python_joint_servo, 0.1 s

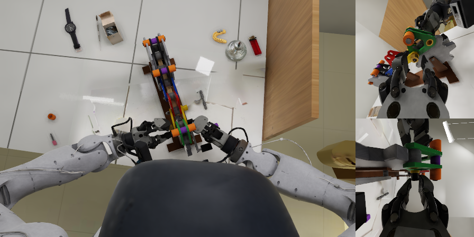R joints -31 -38 -17 -99 -129 37 2, 356 -21 161, 44 90 -2, 2 1 100, 18. L joints 59 -35 -13 -97 90 16 35, 326 60 158, 41 -91 0, -67 -30 -67, 30. Camera 177 14 1030, 21 2 -98, 11 -99 0
right.servo_j([-0.542, -0.658, -0.297, -1.736, -2.260, 0.643, 0.042])
right.gripper.move(0.018)
left.servo_j([1.023, -0.620, -0.230, -1.700, 1.570, 0.284, 0.605])
left.gripper.move(0.030)

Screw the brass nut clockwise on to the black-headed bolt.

right.gripper.move(0.000)
left.servo_j([1.062, -0.629, -0.286, -1.693, 1.274, 0.023, 0.661])
